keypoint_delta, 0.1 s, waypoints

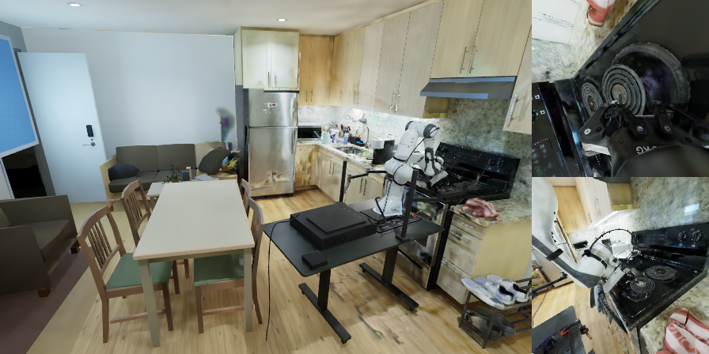R 1515 826 2126, 68 72 -12, -71 69 13, 54. Camera 899, 0 32 95, 100 0 0

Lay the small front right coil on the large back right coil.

R478504506511461495551458488
